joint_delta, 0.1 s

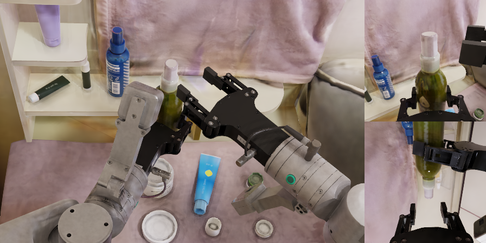R joints 88 26 -124 -115 -110 31 56, 439 113 325, 75 66 3, -66 75 0, 43. L joints -28 65 68 -117 -55 -12 27, 474 152 231, 91 -40 -15, -40 -92 0, 47. Camera -5 206 809, 62 -10 -78, -5 -99 9

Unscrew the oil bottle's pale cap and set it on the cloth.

R502498500497498498502499 L499501499498501498500455
